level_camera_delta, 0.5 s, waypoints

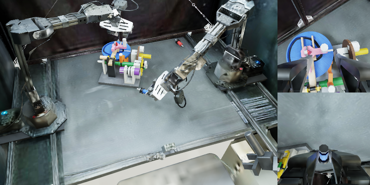R 42 780 703, -51 82 26, -44 1 -90, 17. L -88 649 966, 18 82 54, 95 0 -32, 40. Camera 864, 0 74 67, 100 0 0

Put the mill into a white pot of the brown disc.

R520396552524492496483 L500500500500500500501
